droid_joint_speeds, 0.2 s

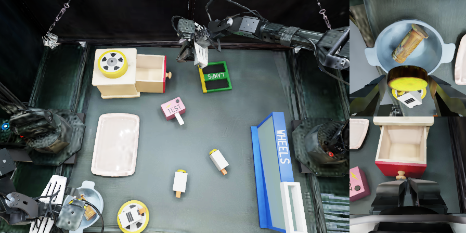R joints -40 24 -1 49 41 -74, 272 36 124, -5 71 -70, 100 8 0, 0. L joints -64 -16 42 15 55 -64, -229 313 114, -6 -26 -96, 99 -16 -2, 53. Camera -201 28 784, 36 2 -93, 4 -100 -1

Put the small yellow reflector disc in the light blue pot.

[0.00, 0.00, -0.01, -0.01, 0.00, 0.01, 1.00, 0.01, 0.13, 0.15, 0.06, -0.27, -0.08, 0.81]
